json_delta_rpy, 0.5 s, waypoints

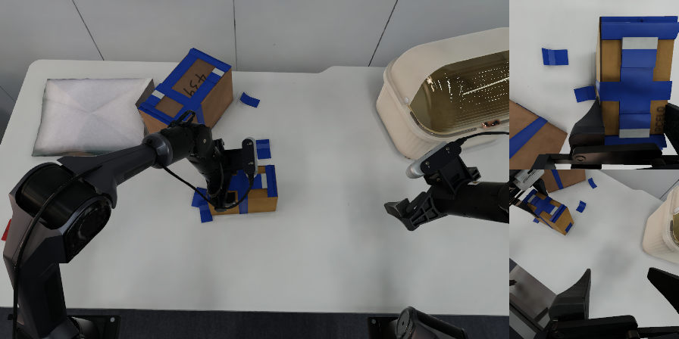R 245 -316 217, 41 28 -87, 57 -82 0, 99. L 316 34 77, -1 -29 -96, -100 -7 3, 73. Camera -8 -8 845, 43 -2 -90, -1 -100 2

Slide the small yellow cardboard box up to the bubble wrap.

{"right": {"position": {"x": 0.0, "y": 0.2, "z": 0.0}, "rotation": {"roll": 0.0, "pitch": -0.1, "yaw": 0.0}, "grip": 1.00}, "left": {"position": {"x": 26.2, "y": 203.5, "z": 3.1}, "rotation": {"roll": -0.9, "pitch": -1.9, "yaw": 0.2}, "grip": 0.70}}
